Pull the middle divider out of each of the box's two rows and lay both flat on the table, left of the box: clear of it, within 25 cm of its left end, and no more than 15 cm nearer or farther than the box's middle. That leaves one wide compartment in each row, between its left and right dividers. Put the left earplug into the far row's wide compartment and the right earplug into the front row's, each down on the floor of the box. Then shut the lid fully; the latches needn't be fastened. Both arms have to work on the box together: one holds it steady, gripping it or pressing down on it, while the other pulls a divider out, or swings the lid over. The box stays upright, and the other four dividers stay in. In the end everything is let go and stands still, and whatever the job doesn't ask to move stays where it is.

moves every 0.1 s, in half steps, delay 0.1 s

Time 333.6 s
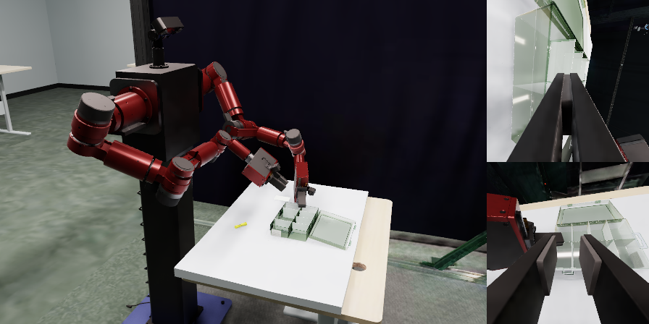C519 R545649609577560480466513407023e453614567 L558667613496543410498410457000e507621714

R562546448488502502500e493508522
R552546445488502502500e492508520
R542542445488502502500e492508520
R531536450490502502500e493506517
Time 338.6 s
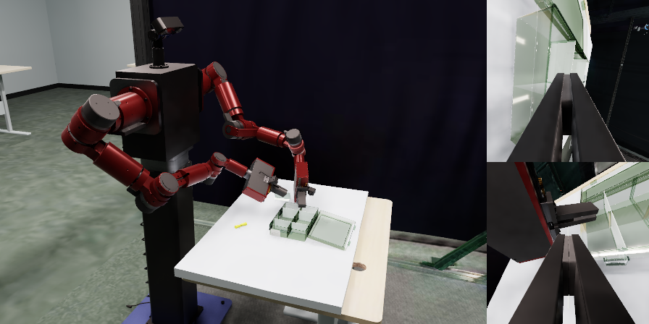C519 R542664629587549504476551417000e438630573 L558667613496543410498410457000e507621714

R484540538511494502500e486508516
R492516513e496502506
R499504503
hold
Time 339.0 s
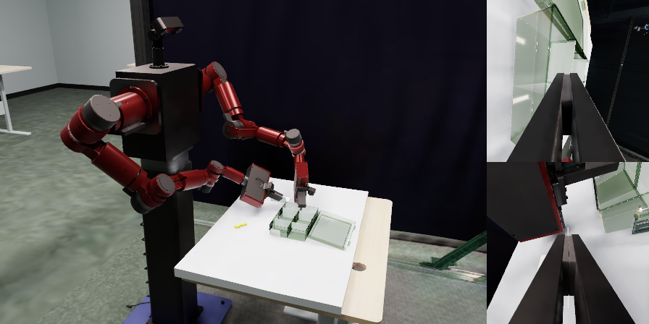C519 R540669634586549509477555419000e436632575 L558667613496543410498410457000e507621714

hold
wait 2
R500508500
R500520500
R500514500498500501518
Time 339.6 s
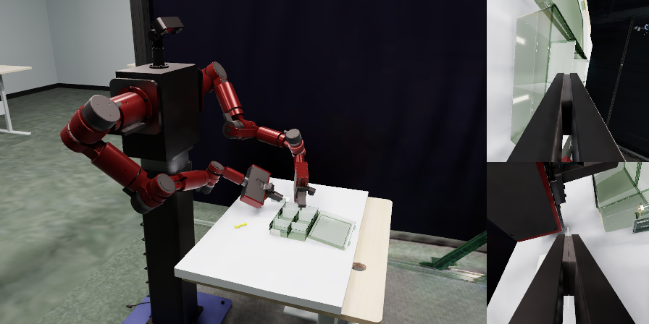C519 R540671634586549509477555420000e436632575 L558667613496543410498410457000e507621714

R498504501498500501518
R500500500499500498508
hold
hold
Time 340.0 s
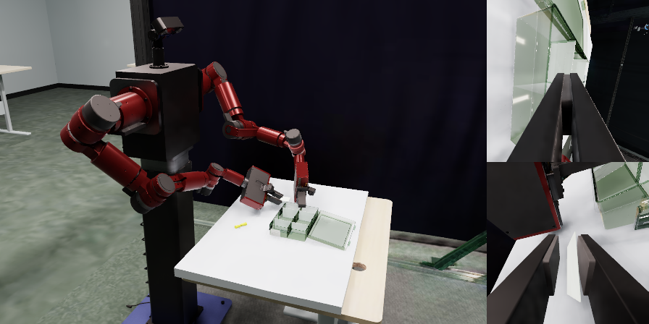C519 R540671634587549509478554419018e436632575 L558667613496543410498410457000e507621714

hold
R490474474
R481448447
R478450438508514510508
